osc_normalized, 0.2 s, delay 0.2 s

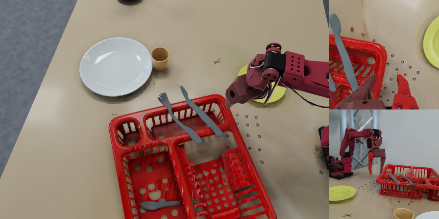R 248 -59 91, 17 -5 -98, -87 -48 -12, 32. Camera 380 212 568, 3 -45 -89, -100 -7 0

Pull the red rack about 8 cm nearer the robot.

[0.034, 0.010, 0.002, 0.024, 0.013, -0.114, 0.43]
